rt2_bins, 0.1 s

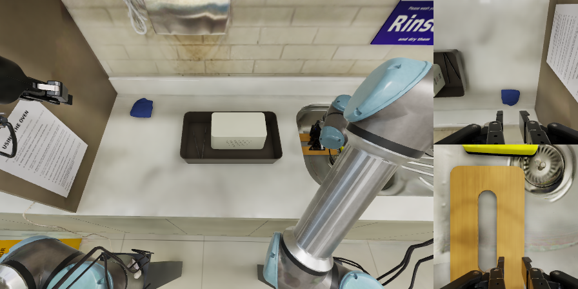R 561 -432 59, -1 0 -100, -100 -2 1, 26. L 373 358 589, 47 -1 -88, 1 100 0, 24. Camera 77 -1 932, 48 3 -88, 3 -100 -1

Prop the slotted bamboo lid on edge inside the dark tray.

0 128 128 128 128 128 128 180 128 128 128 128 128 128 184
